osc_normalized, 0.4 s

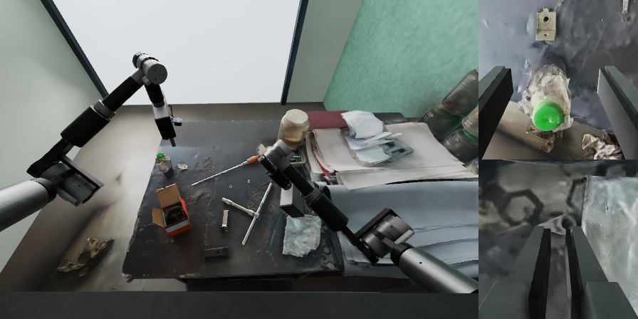R 460 -260 54, -13 -63 -76, -98 21 -1, 6. L 666 262 206, 0 1 -100, -93 -36 0, 39. Base. Head 0 51. Camera 146 1 743, 62 0 -79, 0 -100 0

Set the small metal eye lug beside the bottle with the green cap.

[-0.033, -0.229, -0.174, -0.008, 0.001, 0.002, 0.87, -0.001, -0.001, 0.002, 0.000, 0.000, 0.000, 0.09, 0.000, 0.000, 0.000, 0.000, 0.000]
